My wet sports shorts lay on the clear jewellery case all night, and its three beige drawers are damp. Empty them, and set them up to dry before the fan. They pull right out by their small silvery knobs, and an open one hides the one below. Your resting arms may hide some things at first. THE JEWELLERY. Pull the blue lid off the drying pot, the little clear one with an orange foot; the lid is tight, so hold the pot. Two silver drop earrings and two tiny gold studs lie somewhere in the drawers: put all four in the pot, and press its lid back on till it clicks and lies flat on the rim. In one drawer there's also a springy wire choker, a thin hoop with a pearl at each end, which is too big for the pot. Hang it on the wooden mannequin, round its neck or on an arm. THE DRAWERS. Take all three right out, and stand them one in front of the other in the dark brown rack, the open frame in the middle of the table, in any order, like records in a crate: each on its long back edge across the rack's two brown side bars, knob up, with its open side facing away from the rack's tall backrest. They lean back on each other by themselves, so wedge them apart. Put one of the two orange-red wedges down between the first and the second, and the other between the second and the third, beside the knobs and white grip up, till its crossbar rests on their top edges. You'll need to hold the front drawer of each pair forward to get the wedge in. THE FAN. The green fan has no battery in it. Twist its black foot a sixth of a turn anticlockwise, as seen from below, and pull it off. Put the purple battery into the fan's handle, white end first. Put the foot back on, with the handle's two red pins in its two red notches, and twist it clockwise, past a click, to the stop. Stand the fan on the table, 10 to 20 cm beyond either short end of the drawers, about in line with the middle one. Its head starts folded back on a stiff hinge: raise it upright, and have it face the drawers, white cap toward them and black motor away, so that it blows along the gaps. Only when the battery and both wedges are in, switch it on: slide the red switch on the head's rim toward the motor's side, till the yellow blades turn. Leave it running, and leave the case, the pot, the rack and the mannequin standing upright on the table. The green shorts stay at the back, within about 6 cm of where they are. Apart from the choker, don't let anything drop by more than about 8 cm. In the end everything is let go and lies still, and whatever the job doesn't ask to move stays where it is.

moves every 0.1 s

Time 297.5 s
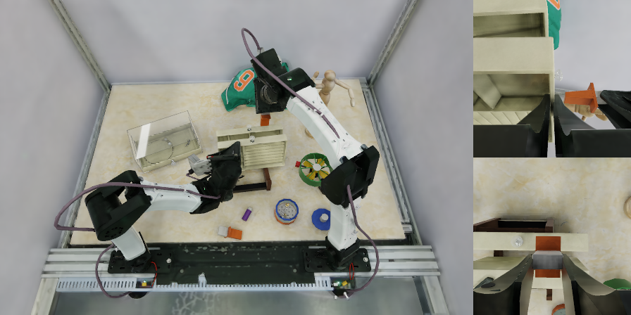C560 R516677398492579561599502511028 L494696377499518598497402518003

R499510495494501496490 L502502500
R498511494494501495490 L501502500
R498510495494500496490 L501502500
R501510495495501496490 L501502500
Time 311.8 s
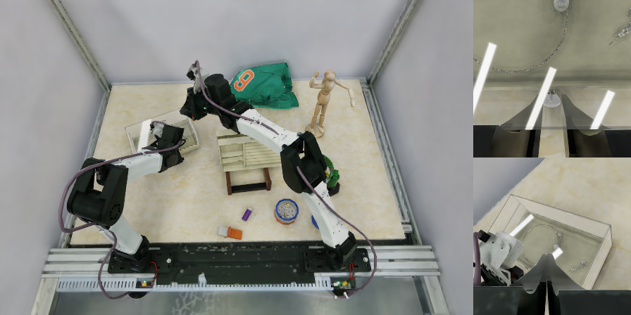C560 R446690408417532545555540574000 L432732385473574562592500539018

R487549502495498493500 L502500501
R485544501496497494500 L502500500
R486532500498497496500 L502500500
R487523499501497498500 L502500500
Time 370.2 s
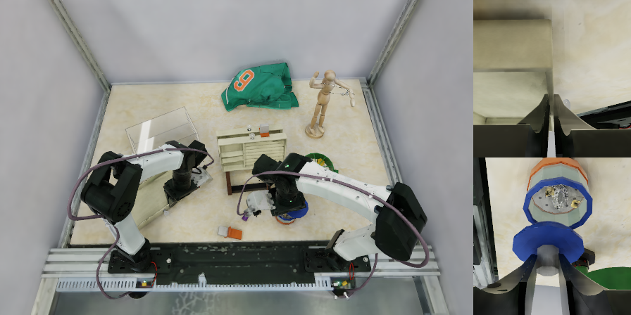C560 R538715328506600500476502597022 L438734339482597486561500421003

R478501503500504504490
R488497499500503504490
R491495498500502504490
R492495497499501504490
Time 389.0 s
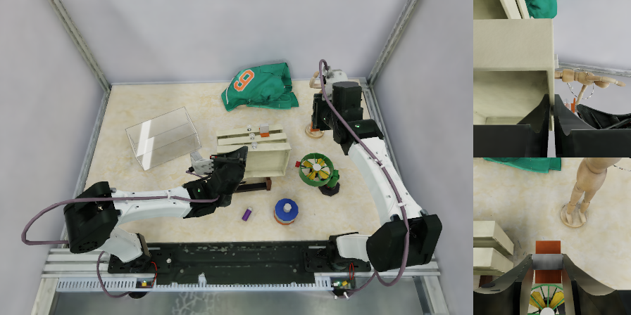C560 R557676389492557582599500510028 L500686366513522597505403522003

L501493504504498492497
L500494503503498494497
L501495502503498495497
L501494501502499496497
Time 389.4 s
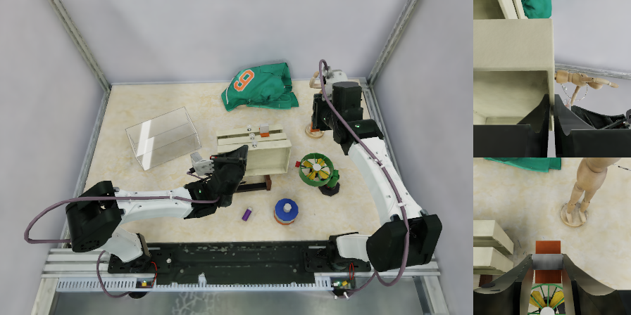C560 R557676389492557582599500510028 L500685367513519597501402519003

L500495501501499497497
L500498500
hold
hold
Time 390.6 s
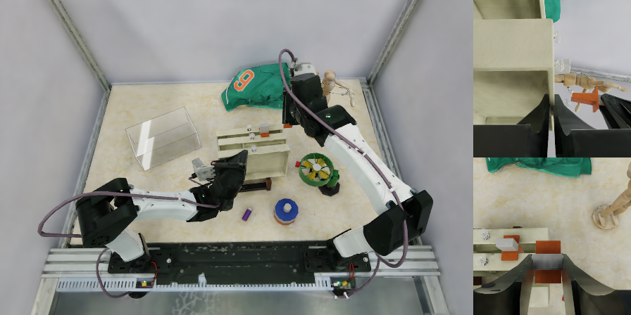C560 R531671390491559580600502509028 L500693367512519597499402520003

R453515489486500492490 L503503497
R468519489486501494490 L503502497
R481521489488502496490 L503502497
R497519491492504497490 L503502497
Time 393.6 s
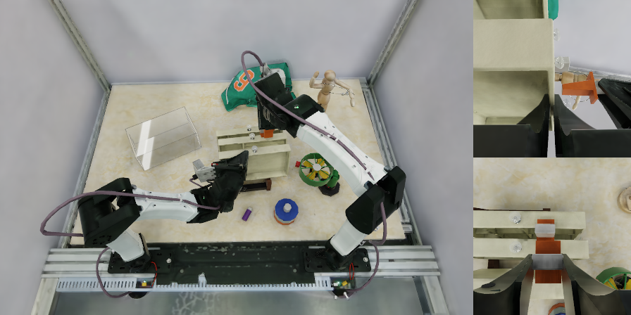C560 R518677386493571570599499511028 L500693366512518598497402519003

R499527494501500501490
R499527494
R497513496505501504490
R495502499507501505490
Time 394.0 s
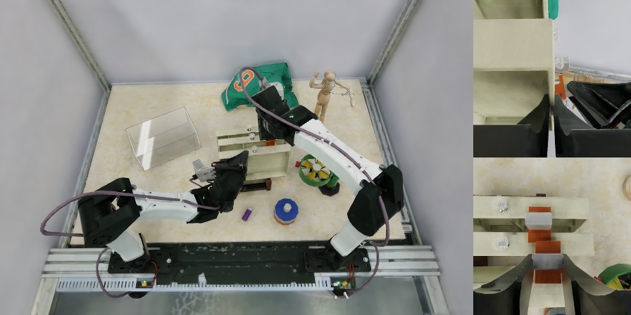C560 R520688384495574567599496511028 L500693366512518598497402519003

R494499500507500505490
R494502500506500504490
R495502500506500503490
R495502500505500503490 L499502502498500501497
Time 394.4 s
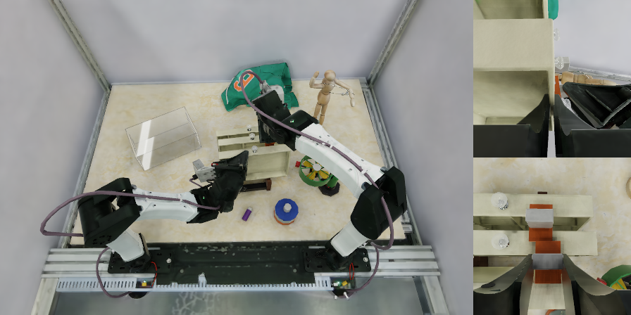C560 R519690383494573568599497511028 L500693366512518598497402519003

R496502500505501503490 L499503503497500501497
R496503499505501503490 L499503504495500501497
R497504499504501502490 L500504504494500501497
R497501500504501502490 L501503504494500500497
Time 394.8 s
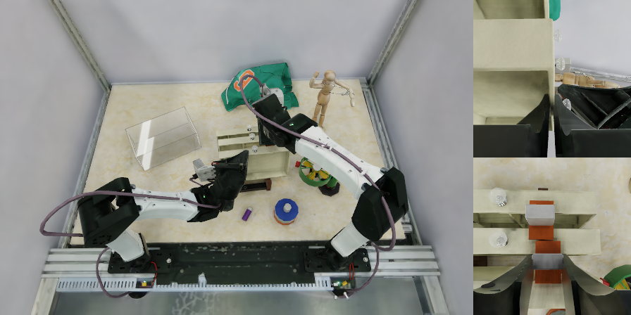C560 R519691382494573568599498511028 L500694367512520597498402520003

R497499501504500502490 L500503502495500500497
R497499501504500502490 L500502501497501500497
R497499501504500502490 L500502500497501500497
R497499501504500502490 L500502500
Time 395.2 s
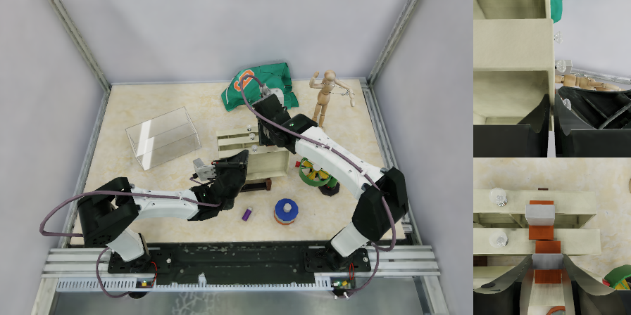C560 R519691382494573568599498511028 L500694368512521597497402522003

R497499501504500502490
R497499501504500502521 L500502500497501500537
R497499501502500501521 L500502500498501500537
R497499501501500501520 L500501500498500501530
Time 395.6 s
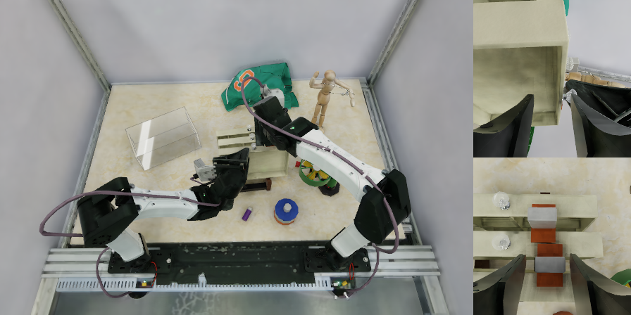C560 R519691383493570571599499511047 L501696367514524596499403525038

L499495502
R501501497 L499492503
R502501497 L500489503502499498500
R502501497 L501488503503499497500
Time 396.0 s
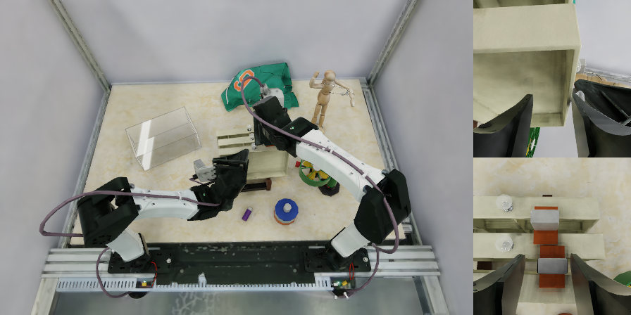C560 R518691383492569572599500511048 L500697367513526596501404526039

R502501497 L501488503503499497500
R502501498 L501488503503499497500
R502501498 L501488502502499497500
L501490502502499498500
L500493501
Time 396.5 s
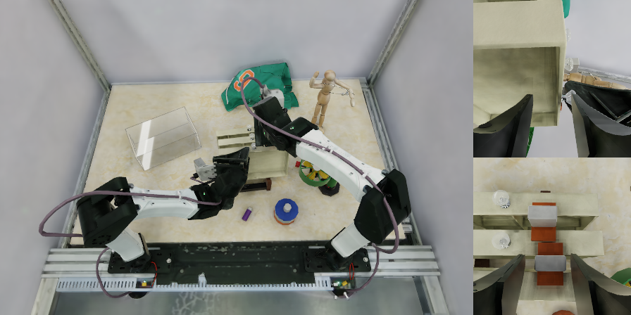C560 R519692382493571570599499511048 L501695367514525596498403525039

L499497500
R499498501 L498499500
R499498501
hold
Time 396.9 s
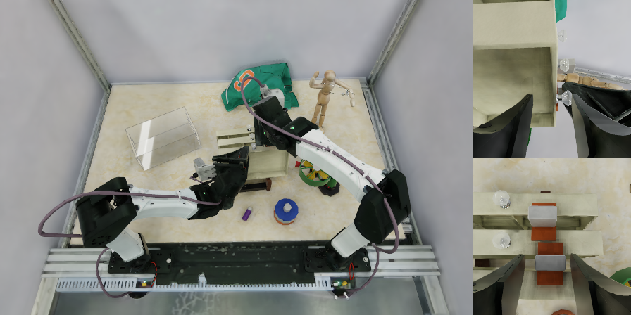C560 R519691382493571571599499511048 L501694367513524596498403524039

hold
hold
L500502499
hold
L500502499
hold
hold
hold
L500502500
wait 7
R500490499 L501500494
R500480498 L501499488
R501470496 L499498484500499501500
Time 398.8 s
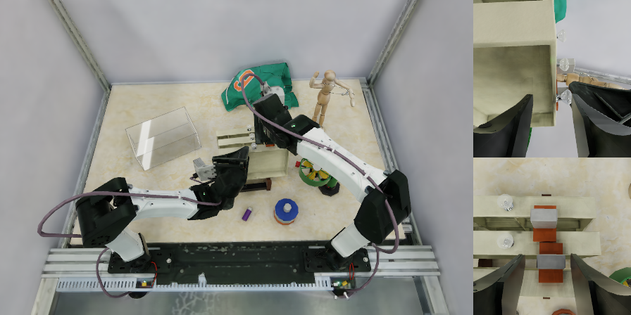C560 R518687383492569572599500511048 L501694366513524596498403524039

R503468492499501499500 L497497481500498501500
R507473490499505502500 L495497480500497504500
R511478489499510505500 L494498480500497506500
R522485490502522516500 L496499473500500512500
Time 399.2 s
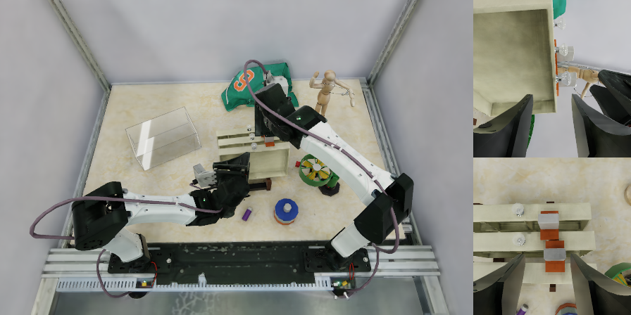C560 R518678382492568573600505506048 L501693360512524596502403524039

R531485491506533527500 L498496468501502516500
R544487489509539531500 L497493466501506522505
R551491491510541531500 L495491467502509527505
R560498493510542525500 L484493468504516540512
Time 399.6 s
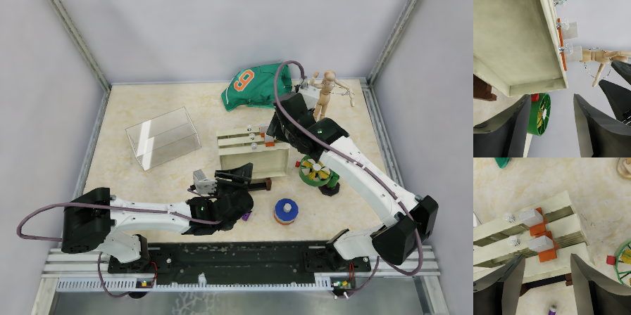C560 R530674377500562578592531476048 L502690349516525596520404521045

R564505492508542520500 L476496467506523551508
R571515486503542511500 L469496467508526554514
R577522481498541504500 L465502467508528555509
R579529477493540497500 L466507467509529554514
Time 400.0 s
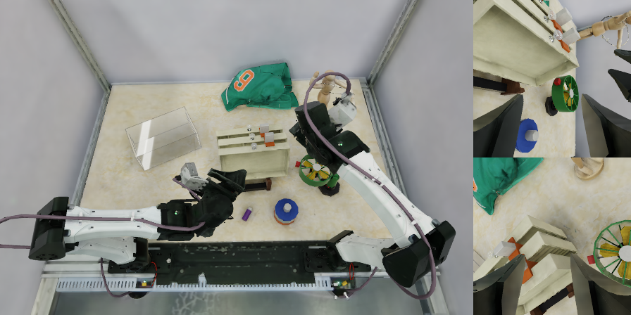C560 R549675374522560577571544446048 L493681340527523593558418504061

R580536473489538494500 L468509468510530553508
R576540471487537494500 L469508468512530551514
R574542469486536495500 L470507469514531550510
R572542466487537499500 L472506470516531548514
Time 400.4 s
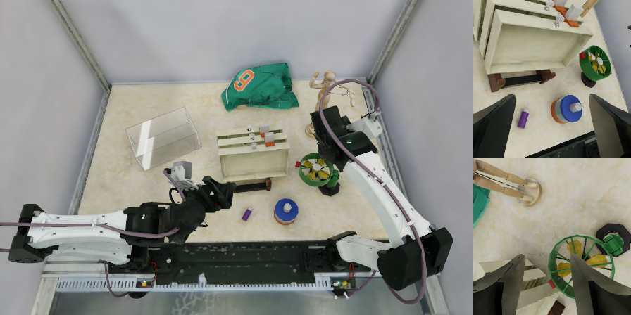C560 R570684369548565559547537420048 L483677332541524588581447476077

R571543464487538501500 L473504472517531546508
R558547464485535510500 L475500472519532544506
R543549464484530519500 L477495473521533541500
R523553468484524531500 L480488472522535536500
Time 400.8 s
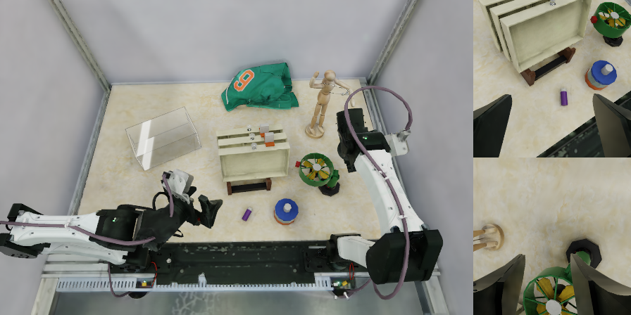C560 R590694362558575533511533406048 L475674324557526578582484445084

R507555471485520540500 L481486472523536533500
R492555477485513546500 L484486471522537528500
R481553480486508549500 L486485471521537524500
R474549485490502551500 L489487475517531517500
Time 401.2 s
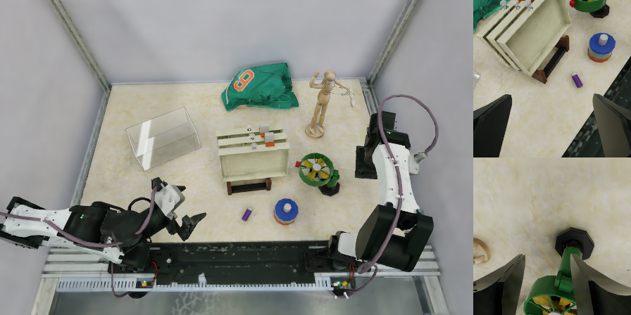C560 R595707357529594516480522404048 L469667316575524562560513421084

R471544487494498551500 L491487478512525511500
R473540489497497548500 L496493485507517507500
R476537491500498546500 L500498490504510506500
R481534490499500538500 L502502494502506505500
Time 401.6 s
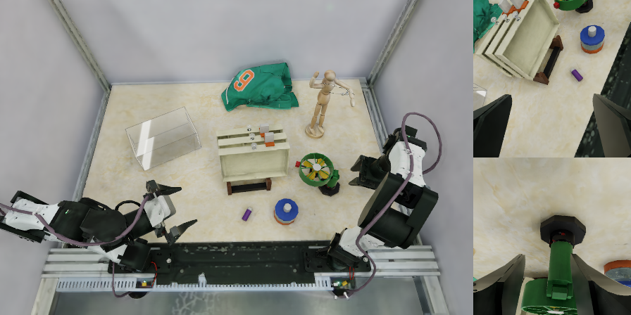C560 R592720355488599510469506405048 L466664313582524552547524415084

R486532488498502532500 L503502494501504503500
R486520490499500522500 L504500495500503502500
R487510492500499514500 L504499495499503501500
R487502493501498509500 L504499496
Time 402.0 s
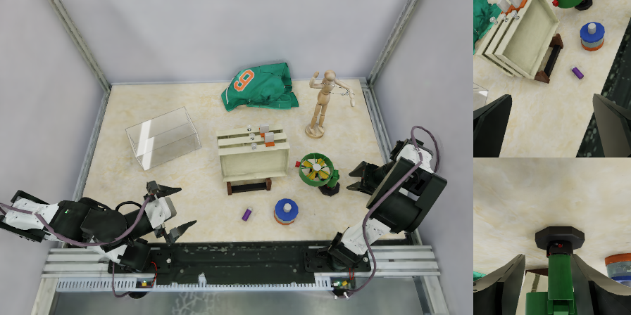C560 R592727354473596511466501406048 L466664313583525551545525414084

R488501492500498508500 L504500497
R488501491499499507500 L503501497
R488501490499499507500 L502501498
R489502490498499506500
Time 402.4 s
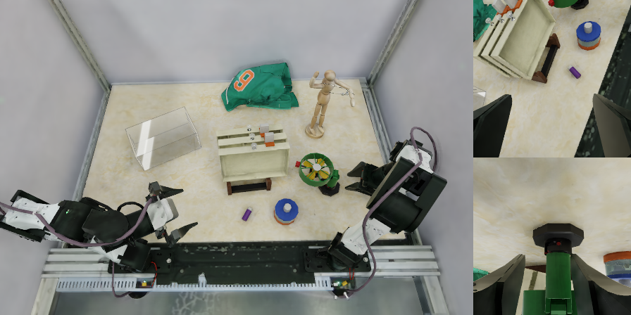C560 R591727354470595511467501406048 L467664312583526549543525413084

R493500492498500505500
R495499495498500503500
R497499496
R498500497
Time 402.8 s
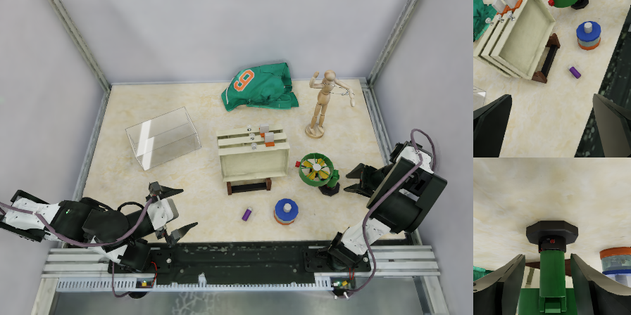C560 R589727353467594510467499405048 L467664312583526549543525413084

R499501498
hold
hold
hold
R492502501
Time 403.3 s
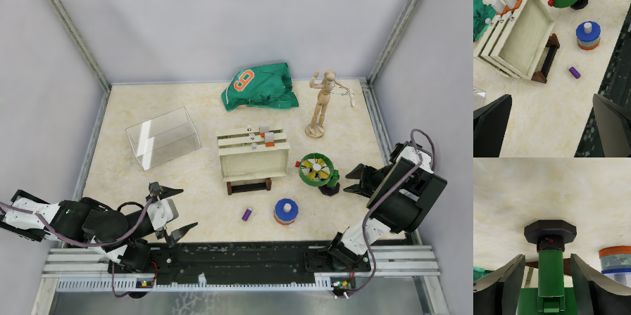C560 R589727352466594510468498405048 L467664312583526549543525413084

R486503503
R486503503
R487500509
R490498513503503497500
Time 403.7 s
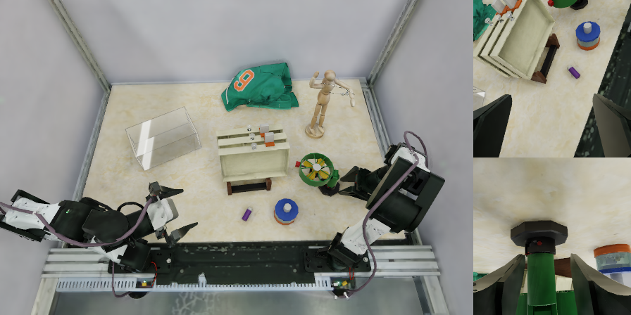C560 R584729351464593506468494405048 L467664312583526549543525413084

R490498515504504497500
R492497514504505497500
R493496513505503497500
R494496512505502497500
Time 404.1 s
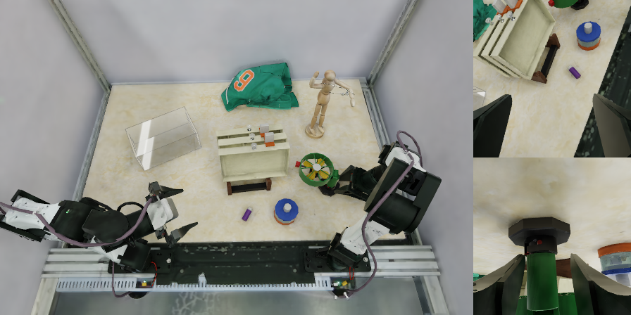C560 R581729352465593506467494406048 L467664312583526549544525413084

R492496511505500497500
R492496511505499497500
R494496510504500498500
R496496509504500498500
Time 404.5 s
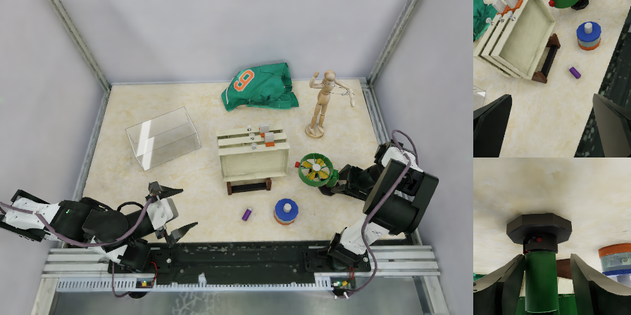C560 R579729353465593507468495405048 L467664312583526549544525414084

R498496508504501498500
R499496507504501498500
R499496507504501498500
R499495507504500498500
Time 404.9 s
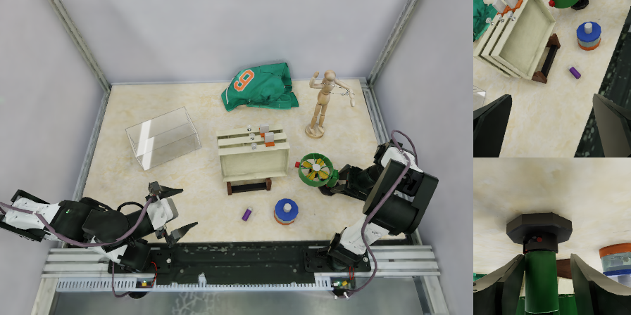C560 R579729353465594507468495405048 L467664312583526549544525414084

R499496507503500498500
R500497506
R501499504
R502499503
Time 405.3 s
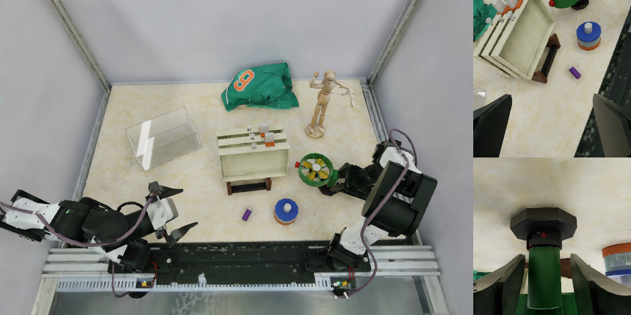C560 R579729354466594509468497405048 L467664312583526549544525414084

R502499502
R502499501
R501499501
R501499501
R501499501
R501499501
R501499501
R501499501
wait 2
R501500500500500500460
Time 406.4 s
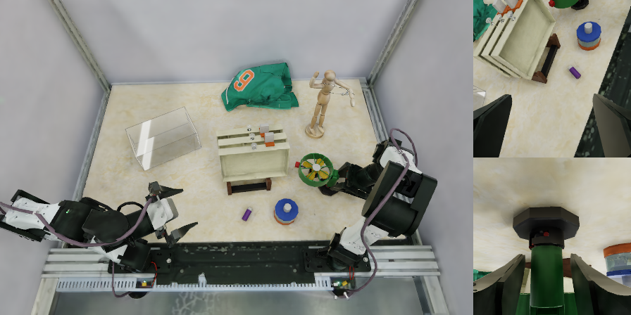C560 R579728355467594510467498405042 L467664312583526549544525414084

R500500500500500500460
R500500500500500500464
R500500499500500500469
R500500499500500500469
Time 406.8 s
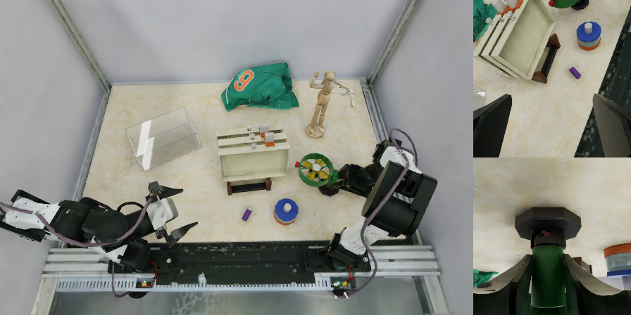C560 R579728355467594510467498406032 L467664312583526549544525414084

R500500499500500500469
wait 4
R503490498
R506480496
R508468494500499501490
R508460491500497501490
R501460490505492500490
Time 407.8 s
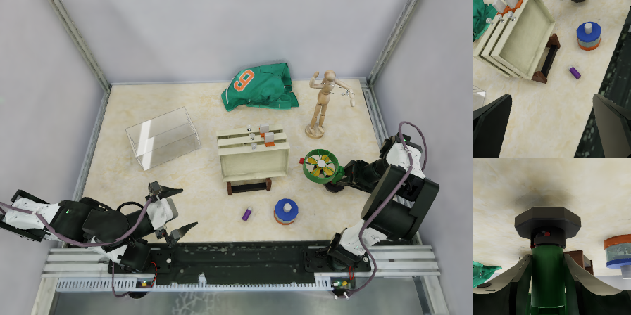C560 R582722355469594511467500406032 L467664312583526549544525414084

R491463487508486499490
R478468487517478496490
R471469490524472494490
R465472491527469492490
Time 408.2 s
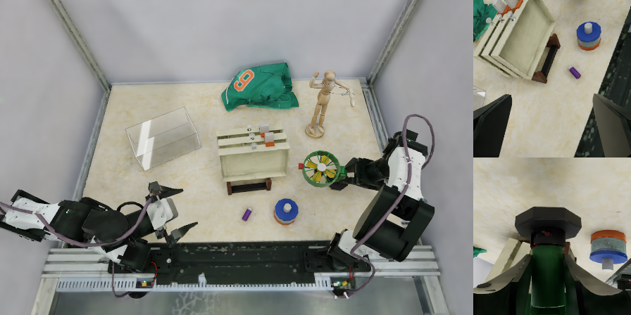C560 R579710352475594522485518403032 L467664312583526549544525414084

R459477492527467492490
R457480493526467491490
R457481496527468491490
R457480498527468489490
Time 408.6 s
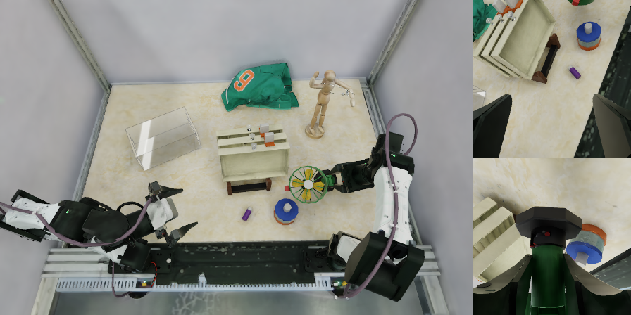C560 R566703347477590536520541411032 L467664312583526549544525414084

R457480500528469488490
R457479502528469487490
R459479503529471486490
R458477505531470488490
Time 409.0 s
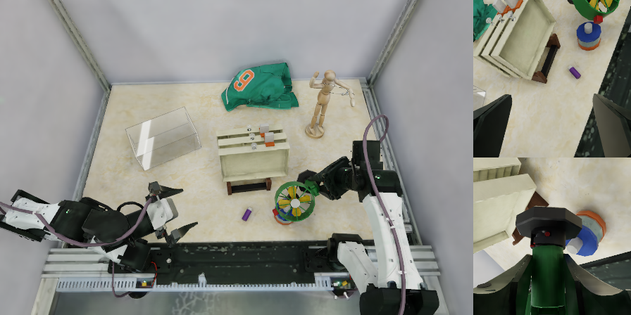C560 R551697342472583549553556436032 L467664312583526549544525414084

R456474506533470491490
R454472507535468495490
R452470507537467497490
R453468509539467499490
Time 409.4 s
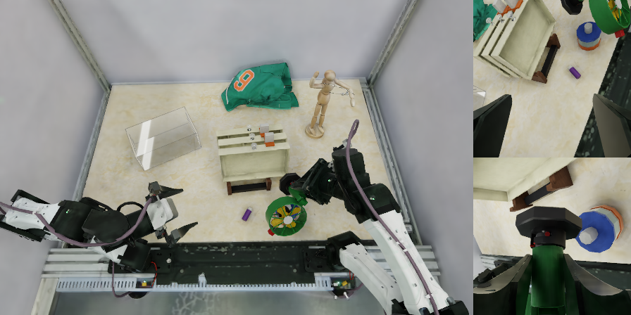C560 R537692337457571556573564476032 L467664312583526549544525414084

R454466510541468500490
R453464509542467504490
R451462507543465506490
R449460503543463509490
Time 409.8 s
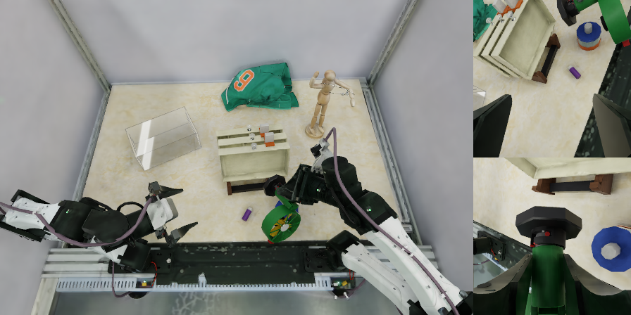C560 R525689334438556555575563520032 L467664312583526549544525414084

R447457498543460511490
R448455493542458513490
R449454490542457514490
R451454489542457515490
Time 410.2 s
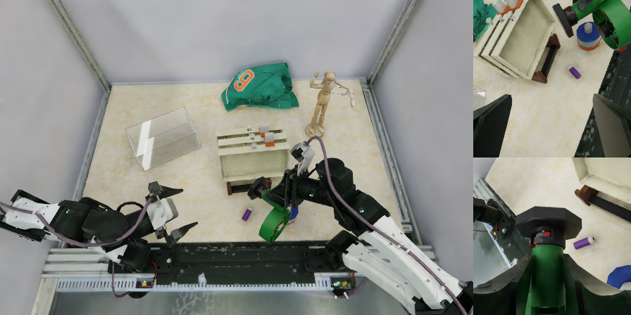C560 R514684329417538541555555562032 L467664312583526549544525414084

R453458487541457515490
R457461486541458515490
R460461485541458515490
R462462486542459516490
